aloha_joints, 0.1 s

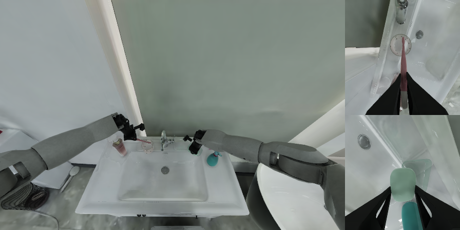R joints -59 -32 97 71 -57 -54 10, 598 -116 214, 7 7 -99, 80 -60 1, 53. L joints 57 57 -80 -83 16 35 55, 607 310 355, 7 -22 -97, -95 -30 0, 11. Torso joints -112. Base. Camera 159 58 1039, 71 -1 -71, 0 -100 1
[1.002, 0.989, -1.395, -1.451, 0.288, 0.617, 0.952, 0.12, -1.027, -0.554, 1.689, 1.236, -0.996, -0.943, 0.181, 0.58, -0.112, 0.000, 0.000, 0.000]

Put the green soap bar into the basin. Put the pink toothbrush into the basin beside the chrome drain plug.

[0.971, 1.021, -1.375, -1.511, 0.322, 0.623, 0.910, 0.00, -1.033, -0.562, 1.732, 1.313, -1.142, -0.949, 0.039, 0.42, -0.112, 0.000, 0.000, 0.000]
